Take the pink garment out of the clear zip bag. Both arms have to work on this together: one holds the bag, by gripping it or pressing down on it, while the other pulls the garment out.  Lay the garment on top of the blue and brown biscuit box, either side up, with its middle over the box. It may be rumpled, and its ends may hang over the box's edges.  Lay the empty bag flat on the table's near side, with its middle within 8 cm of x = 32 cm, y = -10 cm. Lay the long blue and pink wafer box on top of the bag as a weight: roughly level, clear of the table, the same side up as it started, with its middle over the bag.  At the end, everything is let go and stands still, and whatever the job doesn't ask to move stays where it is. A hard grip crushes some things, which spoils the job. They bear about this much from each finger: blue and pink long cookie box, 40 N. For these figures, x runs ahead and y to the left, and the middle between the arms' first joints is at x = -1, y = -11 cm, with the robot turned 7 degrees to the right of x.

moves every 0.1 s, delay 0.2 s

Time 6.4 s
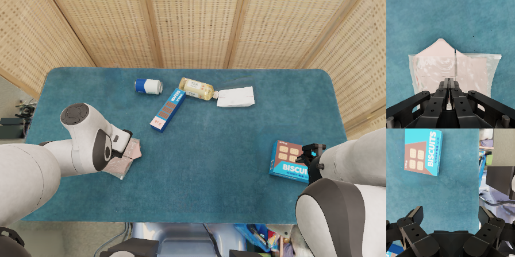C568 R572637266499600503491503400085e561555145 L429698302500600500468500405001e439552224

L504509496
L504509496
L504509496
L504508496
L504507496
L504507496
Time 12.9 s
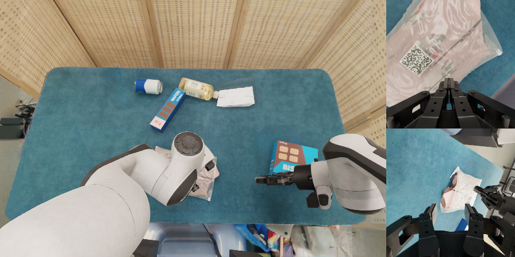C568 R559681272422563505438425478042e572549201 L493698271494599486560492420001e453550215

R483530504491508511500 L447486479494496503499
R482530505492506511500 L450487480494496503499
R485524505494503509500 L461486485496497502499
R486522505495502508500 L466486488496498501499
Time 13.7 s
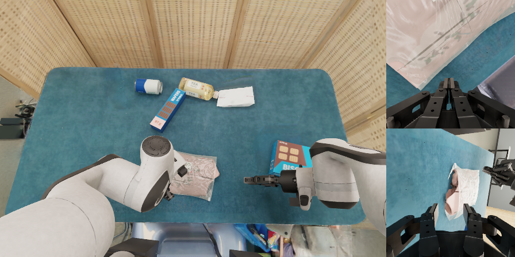C568 R552694272415552508448415499040e575556219 L472699261491596475568487428001e447548209

R491511503499501505500 L478487494
R492509503499501505500 L479486495498501502499
R492509504499501505500 L480486496
R492509503499501504500 L480486497
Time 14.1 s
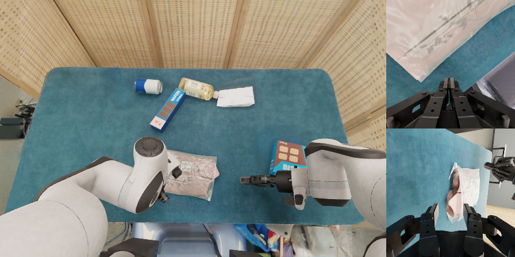C568 R550698272413550507450413503040e575559224 L468700259491596472570486430001e446548208

R493509503500501504500 L480487497499501501499
R494507503500501504500 L482487498
R495505503501500503500 L485486499
R496503503501500503500 L487486500
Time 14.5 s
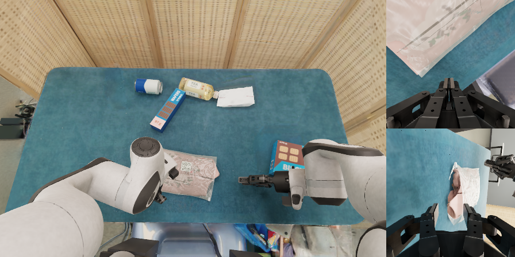C568 R548699273413548508452412505040e575560226 L465700258491595471571486431001e445548207

R497502503501500503500 L489486500500503501499
R497501503501500503500 L489486500500503501499
R497502502501500503500 L489486500500503501499
R498502502 L490487501
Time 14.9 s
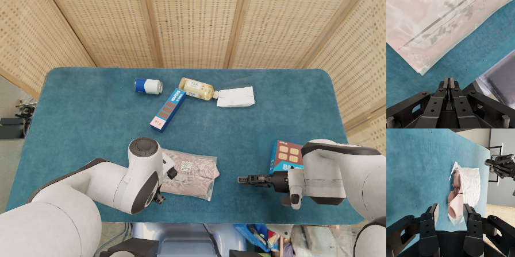C568 R548700273412548507453412505040e575561227 L464700257490595470571486432001e444547207

R499502501 L493490501
L496494501
L499498500
hold
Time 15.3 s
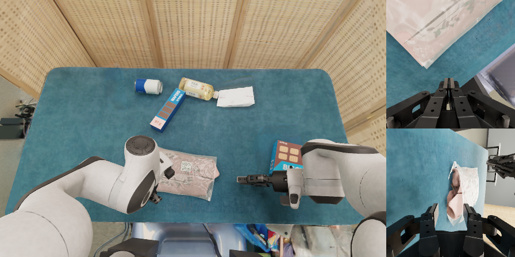C568 R547701273411546508454411505040e576562228 L462696257489595470570486430001e443547203

L501503500
L502503500
L502503501
L502503501
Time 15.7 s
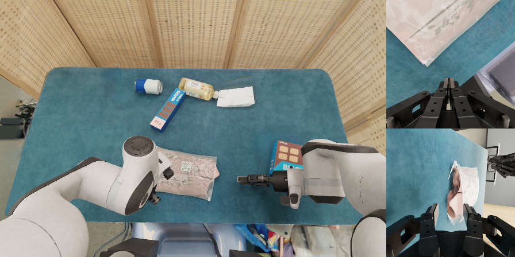C568 R547701273411545508455411504040e576563229 L461696257489595471570486430001e442547202

L502503501
L502503501
L502503501
L502502501
L502501502
L502501503
L503500503
L502500503
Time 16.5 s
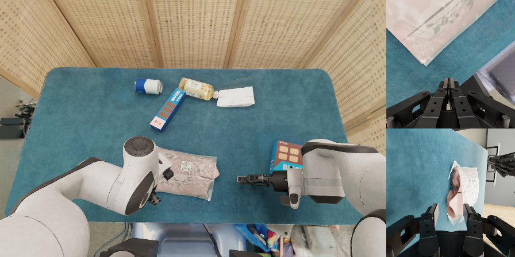C568 R547701273411545508455411504040e576563229 L461696257489595470570486430001e443547202

L502500503
L501500502
hold
hold
hold
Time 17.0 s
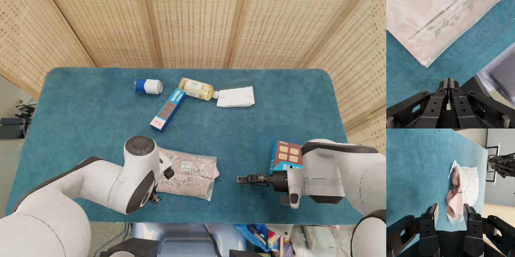C568 R547701274411545508455411504040e576562229 L461696257489595471570486430001e443547203

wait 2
R494500495500504500500 L494507510503506496499
R488500492500508500500 L488514520507511493499
R482501489500512499500 L481521526510516490499
R481502487500512498500 L476523525509516490499
R486502488501509497500 L477519516506513492499
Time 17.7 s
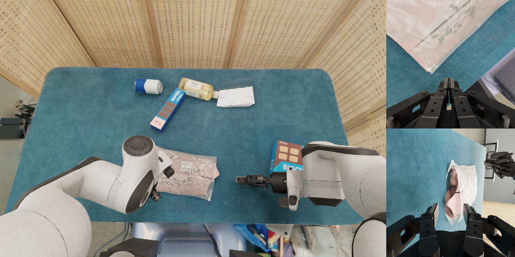C568 R545700273411544512457410507040e576562228 L462698262492597476565487425001e443547205

R492501492501505497500 L483517507503508495499
R497501497501502497500 L491516502502504498499
R500502501501501497500 L496516499
R501504502501500497500 L497517497
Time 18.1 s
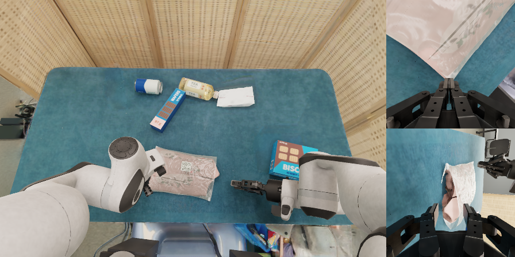C568 R541700269412543520458410511040e574560225 L456703268496599483555488417001e443548212

R501505502501500497500 L497517496
R501505501500500497500 L497516496
R500504501 L498514497
R499503500 L498513496
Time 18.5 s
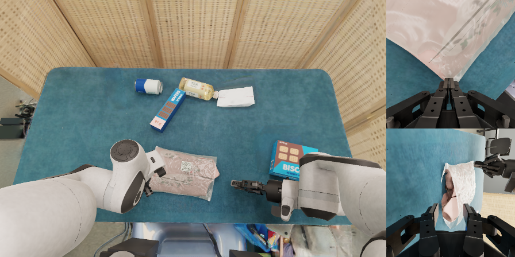C568 R541700269413544520457410511040e574559224 L456708268496599484554489417001e445550217

L498515496
L498517496
L498517495
L497516494
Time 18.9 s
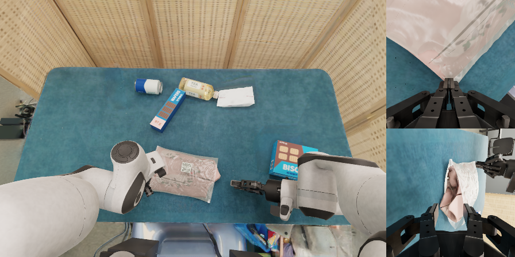C568 R541700270413546520456411511040e574559224 L456709269496599485554490417001e445550218

L497514494
L497513493
L497513493497501499499
L497512493497501499499
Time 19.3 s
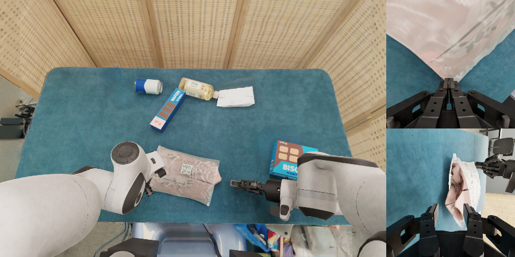C568 R541701269413546520456411511040e574559224 L456710269496599486554490416001e445551220

L497512493497501499499
L498512493
L498512493
L498512493
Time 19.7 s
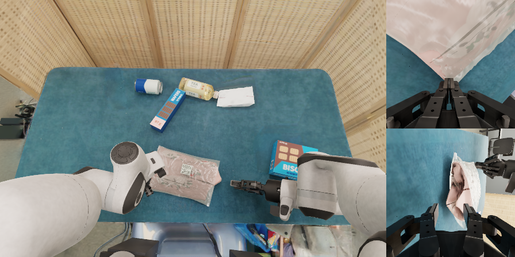C568 R541701269413546520456411511040e574559224 L456710269497599486554490416001e446551220

L498512493
L498512493
L498512493
L498512493
R493503506 L498512493
R485505511 L498511493
R477507513 L498511493
R472509513 L498511493
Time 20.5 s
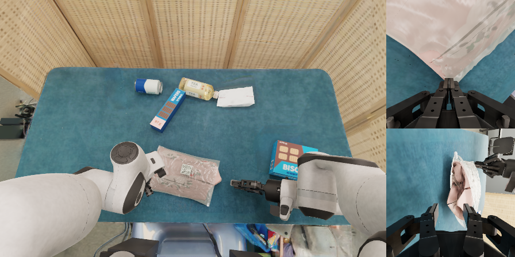C568 R541700270414546521456411511040e573559224 L456710269497599486553490416001e446551220

R477510510 L498511493
R480510508 L498511493
R483510507 L498511493
R485509507 L498511493
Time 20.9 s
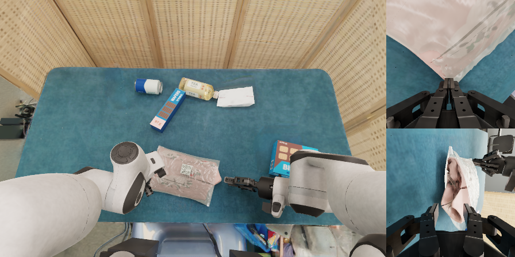C568 R535700273413545522456411511040e571559225 L456710269497599486553490416001e446551220

R488508506 L498511493
R488508506 L498511493
R488508506 L498511493
R486508506 L498511493
